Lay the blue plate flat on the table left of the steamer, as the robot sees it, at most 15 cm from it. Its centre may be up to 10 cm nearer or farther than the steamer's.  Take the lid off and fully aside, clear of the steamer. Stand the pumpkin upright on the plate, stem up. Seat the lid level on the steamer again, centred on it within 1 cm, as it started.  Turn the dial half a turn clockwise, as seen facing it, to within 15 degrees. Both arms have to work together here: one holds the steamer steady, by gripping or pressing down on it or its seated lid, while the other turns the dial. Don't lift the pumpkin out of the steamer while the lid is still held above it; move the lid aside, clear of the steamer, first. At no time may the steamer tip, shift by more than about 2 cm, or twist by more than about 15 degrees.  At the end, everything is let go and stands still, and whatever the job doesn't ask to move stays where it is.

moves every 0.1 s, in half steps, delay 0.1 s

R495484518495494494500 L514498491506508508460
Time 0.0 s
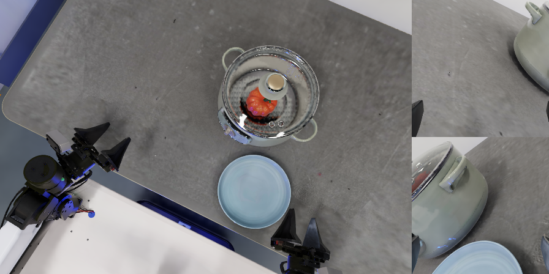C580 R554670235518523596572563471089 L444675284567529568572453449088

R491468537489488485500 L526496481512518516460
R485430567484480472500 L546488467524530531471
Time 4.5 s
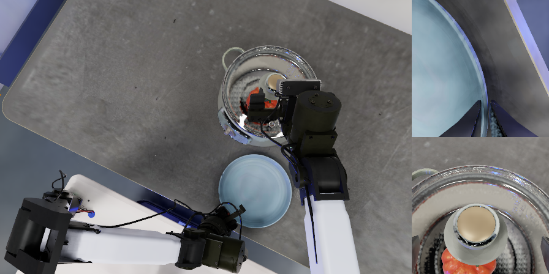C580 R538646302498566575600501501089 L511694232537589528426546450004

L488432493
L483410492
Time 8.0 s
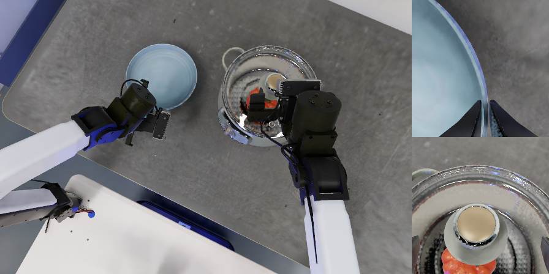C580 R538646302498566575600501501089 L460685304514589543466545418004

L513538542
L510544513
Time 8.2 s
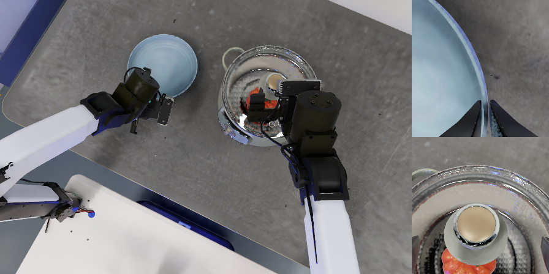C580 R538646302498566575600501501089 L461688311513589543469545416004

L508542498
L508536498
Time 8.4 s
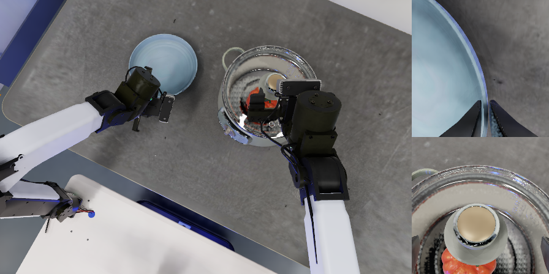C580 R538646302498566575600501501089 L461692312513589543469545416004

L508520498
L507510497
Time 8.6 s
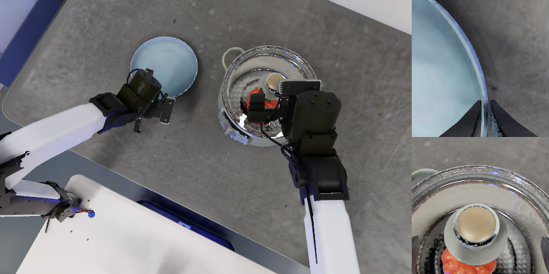C580 R538646302498566575600501501089 L461694312514589543469545416004

L505508496499504498521
L505508496499502498521
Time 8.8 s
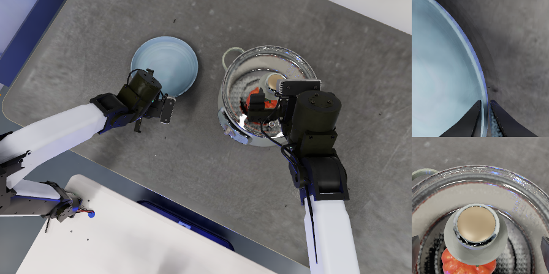C580 R538646302498566575600501501089 L461694312514589544470546417007

L504506494497502499514
L501506493
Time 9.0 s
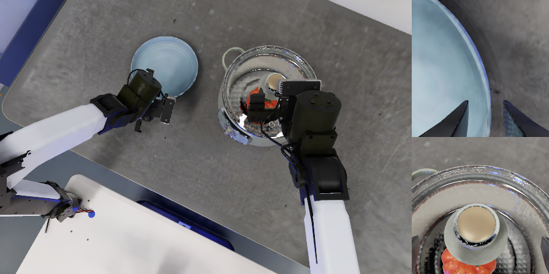C580 R538646302498566575600501501089 L461694313515588544470547417023

L501506493
L500506496
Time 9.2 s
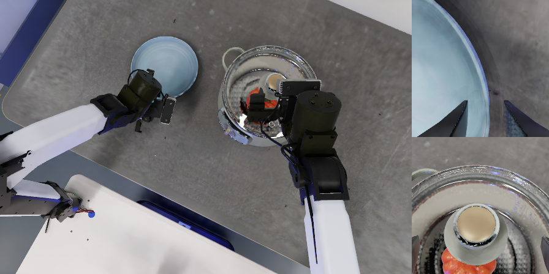C580 R538646302498566575600501501089 L462695312515589544470546417023

L499504498
hold
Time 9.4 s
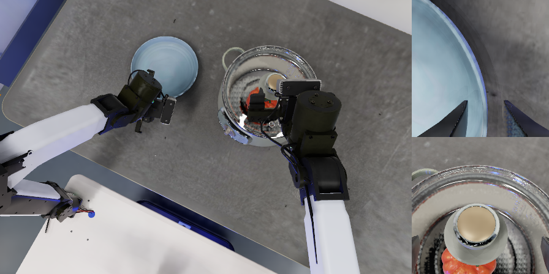C580 R538646302498566575600501501089 L462695312515589543469546417023

hold
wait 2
R497520512500500500475 L496480491
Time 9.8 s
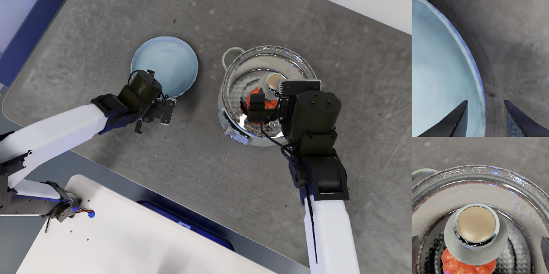C580 R538646302498566575600501501089 L462695312515589543469545416023

R495538527500500500475 L492458479
R495548536500500500486 L502422477493488490540
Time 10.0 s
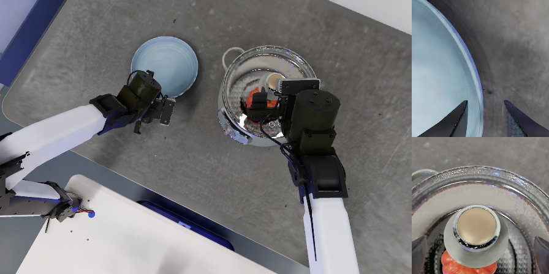C580 R538648304498566575600501501072 L461693310515589542469545416023

R496548539 L510400480486476480540
R499534536 L528402493474460468540
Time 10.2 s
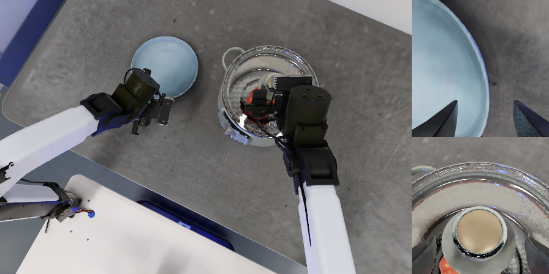C580 R537653307498566575600501502065 L462685309517589542474545415048

R499524531 L539414504464450462531
R500506520 L545420510460444457518
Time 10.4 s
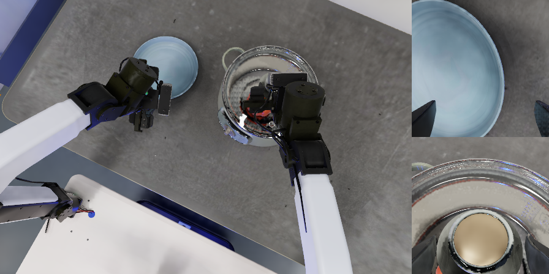C580 R537657310498567575600501502065 L466675309522590537489540409076

R502500508 L544420513459442455506
R502496504502502499460 L544424513462444456500
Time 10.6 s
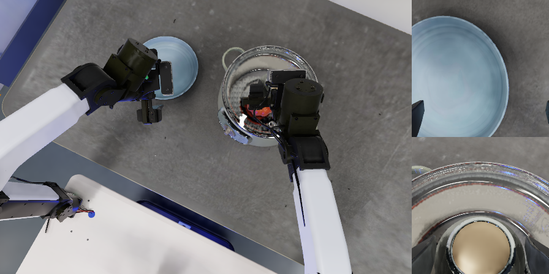C580 R537658311498566575600501502065 L471666311529591531510529405087

R501498502502502499460 L543428511463446460500
R501498502500502500460 L533446509470458470500
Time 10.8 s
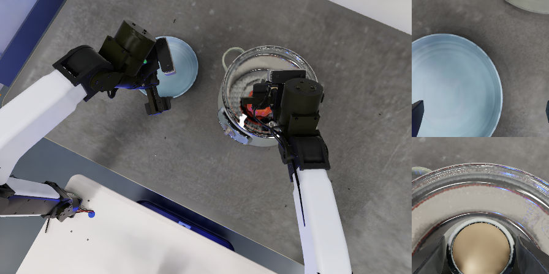C580 R537657312498566575600501502048 L476658313537589526530515406087

R501498502500502500460 L521462508478468477500
R501484502500502500460 L509482505488482488500
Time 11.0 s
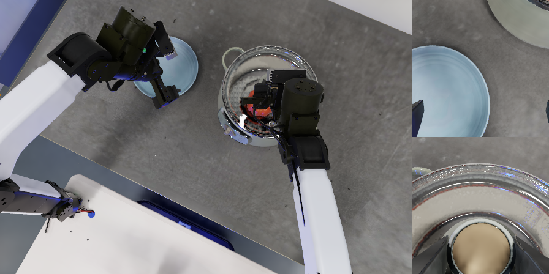C580 R537657312498566575600501502046 L479653314542588524542504409087

R501468502500500500460 L504492503496492495500
R501444502
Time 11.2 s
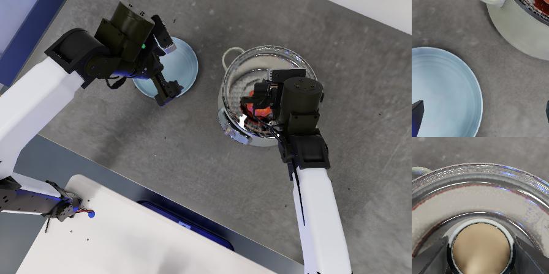C580 R537657311498567574600501501046 L480652314544587523546500411087

R502418504
R501408511513500498490 L499498503
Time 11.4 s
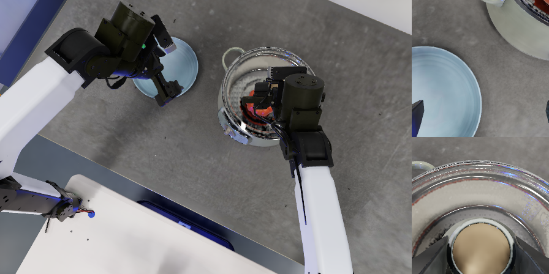C580 R537655310498571571600501501046 L480652314544587522546499411087

R502412513515500499490 L500498504
R500442509511500499490
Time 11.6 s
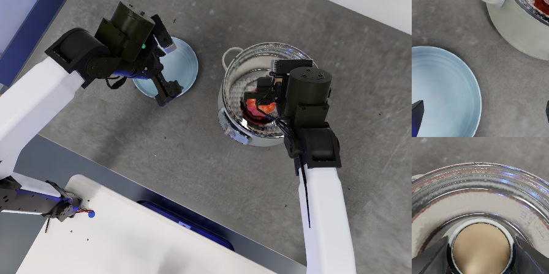C580 R537649311499570572600501501046 L480652314544587522546499411087

R500462509509500500490
R500472509511500499490
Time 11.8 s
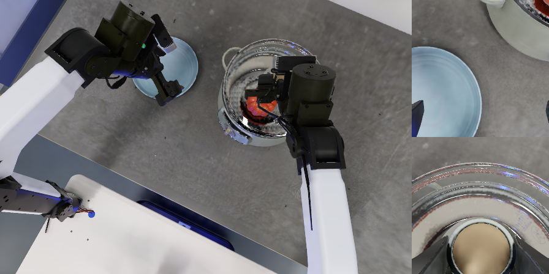C580 R537646311499570572600501501046 L480652314544587522547499412087

R501468511511500499490
R502464513513500500490
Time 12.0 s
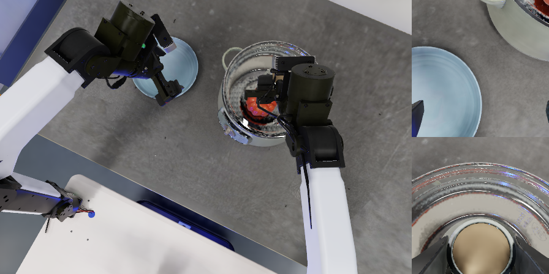C580 R537647310499571571600501501046 L480652314544587522547499412087

R502462513513500500490
R501468511513500500490
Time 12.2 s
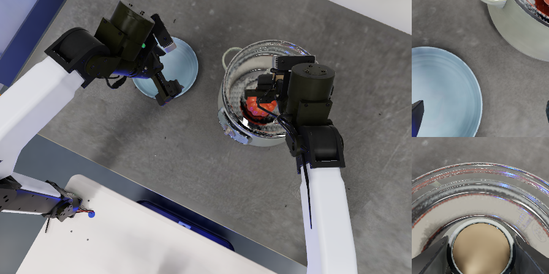C580 R537646311499570572600501501046 L480652314544587523547499412087

R501474506509500500490
R501484502
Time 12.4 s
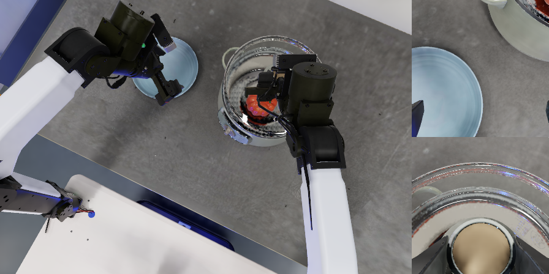C580 R537644312499567574600501501046 L480652314544587523547500412087

R500496500
hold
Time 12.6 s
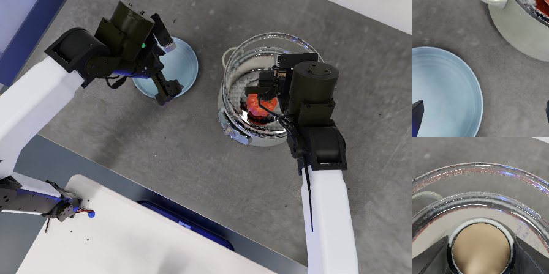C580 R537643312499567575600501501046 L480652314544587523547500412087

hold
R523498487500504500490
R543498475500506500490
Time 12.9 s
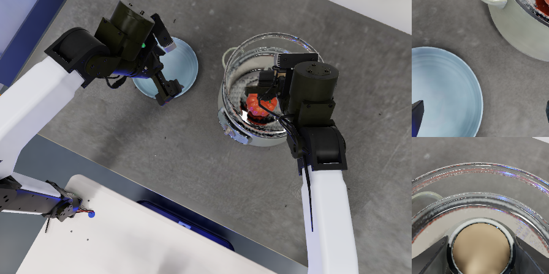C580 R537643312499567575600501501046 L480652314544587523547500412087

R581500457500512500490
R601504448500516500490
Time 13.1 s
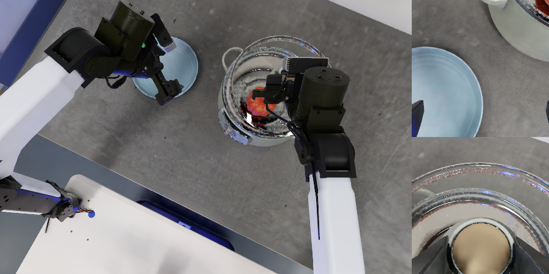C580 R542642309500566575600501498046 L480652314544587523547500412087

R615504439499518498490 L526504494
R616504436500518500490 L550508489
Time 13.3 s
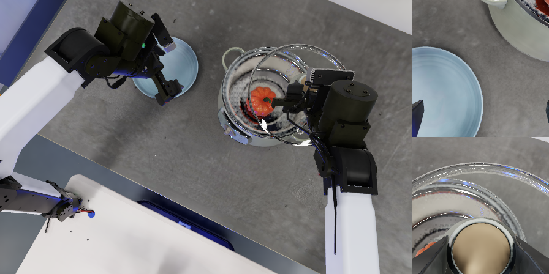C580 R553642303506566574600501492046 L480652315544587523547500412087

R615502434500516500490 L592514479
R613504435500514500490 L617516476
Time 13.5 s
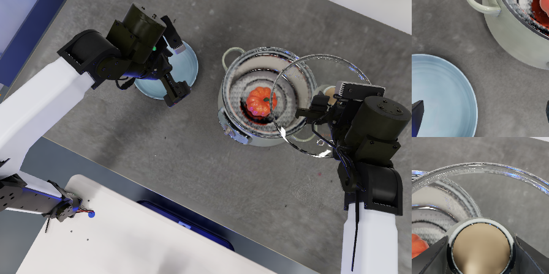C580 R566642296511566574599501485046 L486653313544587523547500412087

R612504438500514500490 L632520471
R611506436501514502490 L633522472
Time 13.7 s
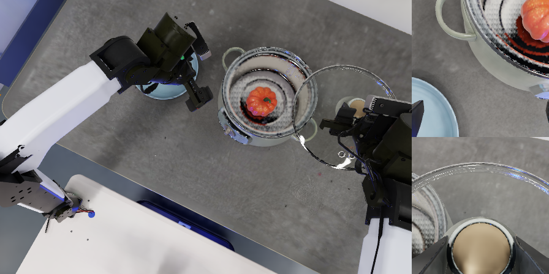C580 R578642290516566573598500478046 L499654311544587523546500411087

R606506439501512502490 L629520472
R599504442499512503490 L620522472
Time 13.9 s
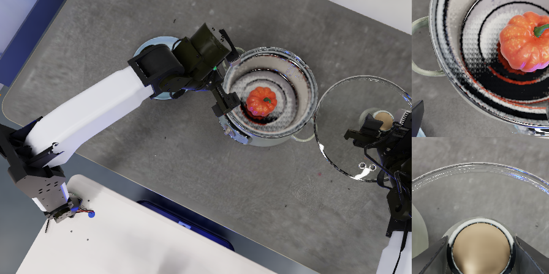C580 R589642283521566572596500472046 L513656309545586523546500411087

R571504458499508503490 L589520478
R546506471 L560520482
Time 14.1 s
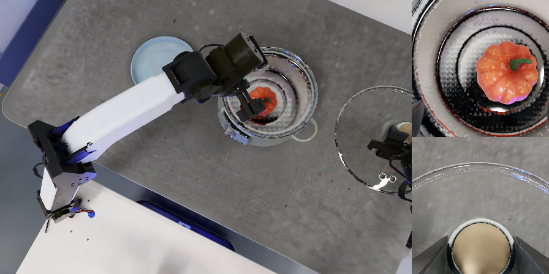C580 R600642277526566571594500466046 L525657306545586524546500411087

R515506490 L524514491
R498508501500496504490 L503510496
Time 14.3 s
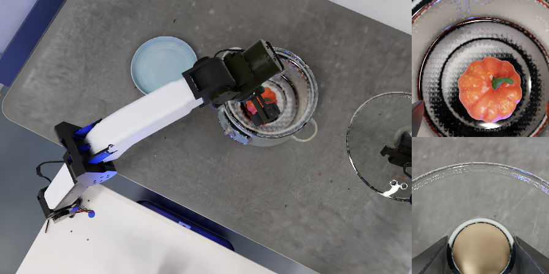C580 R604641275527566570594499465046 L530659304545586523546500411087

R492508506500496504490 L496504500
R492506506 L497506499
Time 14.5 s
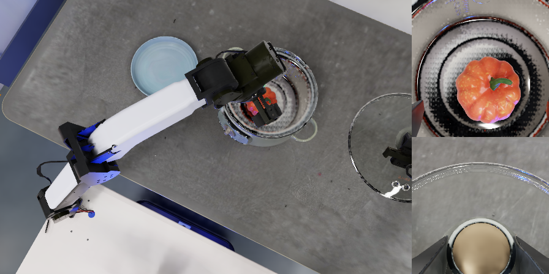C580 R604642274527566570594499465046 L531659304544587523547500412087

R494506505 L497508499
R493506503 L497508499
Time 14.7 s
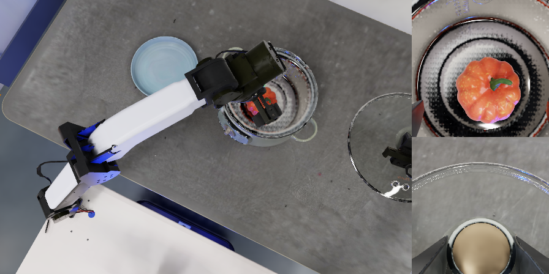C580 R604642275526566571594500465046 L531659304544587523547500412087

R493506503 L497506499
R496504502 L499504498
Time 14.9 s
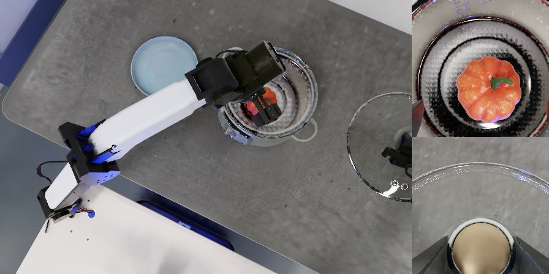C580 R604642275525566571594500466046 L530659304544587524547500412087

R498504501
hold
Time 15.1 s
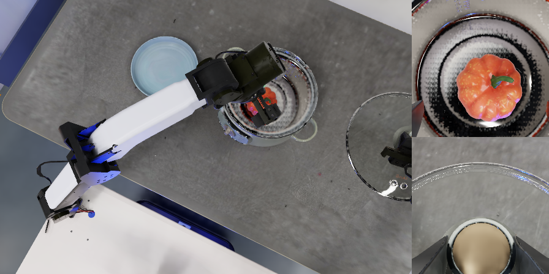C580 R603642275525566571594501466046 L530660304543587523547500412087

hold
hold
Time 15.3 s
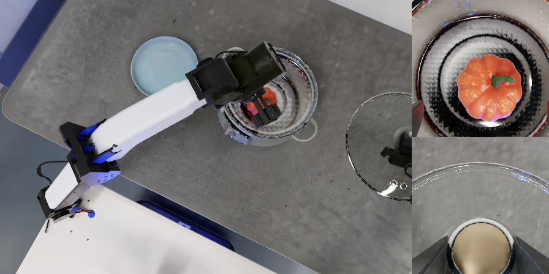C580 R603642275525566571594501467046 L530660304543587523547500412087

L508520503498498501500
L515538504499496503500
L525558506497492504500
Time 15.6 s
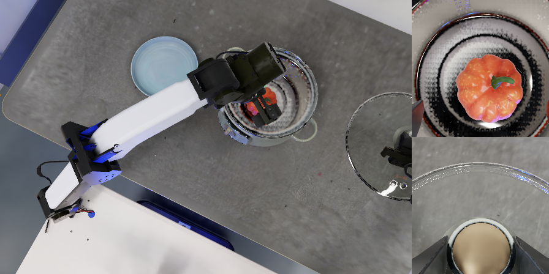C580 R603642275524566571594501467046 L531662305542587523548500412087

L528566507497492504500
L524560504497494504500
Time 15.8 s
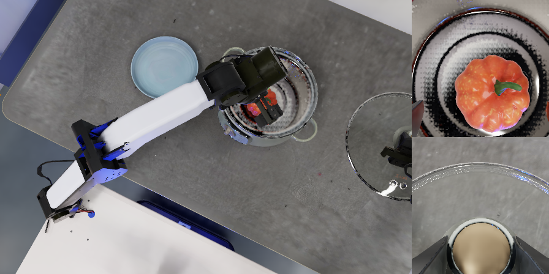C580 R603642275524566571594501467046 L533668306540589524550500414087

L520546504
L516534506500498500500
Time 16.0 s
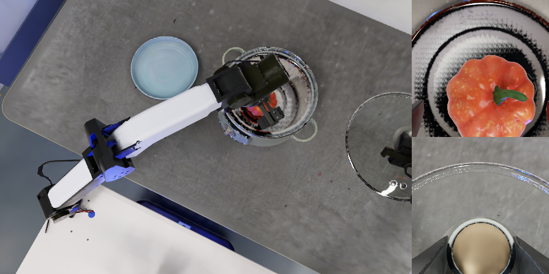C580 R603642275524566571594501467046 L534674306538590523552500414087

L513532505
L511534504499500503500
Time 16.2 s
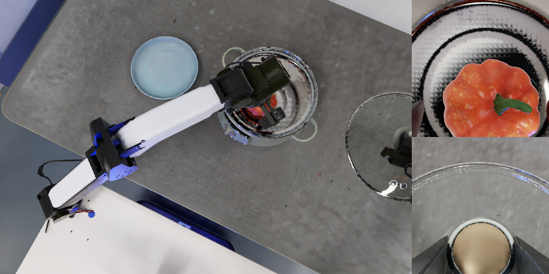C580 R603642275524566571594501467046 L536677306538590523552500415087

L511530504
L505520502
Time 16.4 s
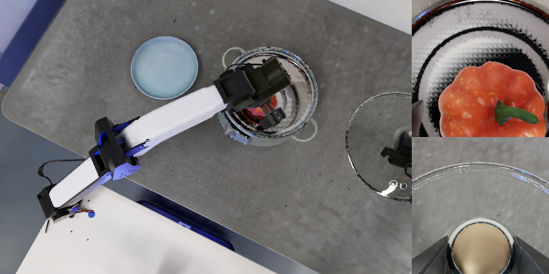C580 R603642275524566571594501467046 L537681307537590523552500415087

L503506501
L502504499500500500460
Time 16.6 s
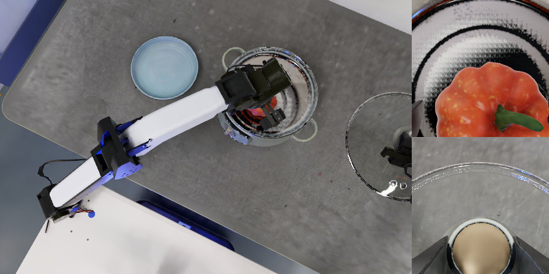C580 R603642275524566571594501467046 L537682307537590523552501415087

L500502500500500500460
L500502500500500500460
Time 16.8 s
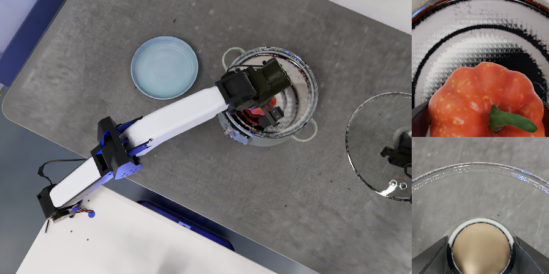C580 R603642275524566571594501467046 L537682307537590523552501415075

L502502499500500500460
L502500499500500500460
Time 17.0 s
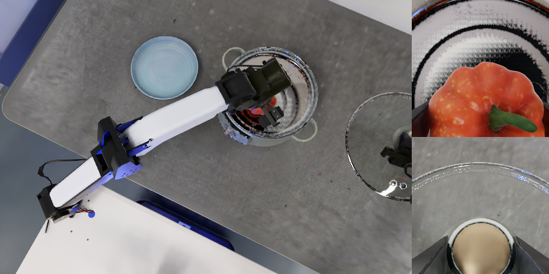C580 R603642275524566571594501467046 L537682307537590523552501415074

L500500500498500501460
L494480496500500500490
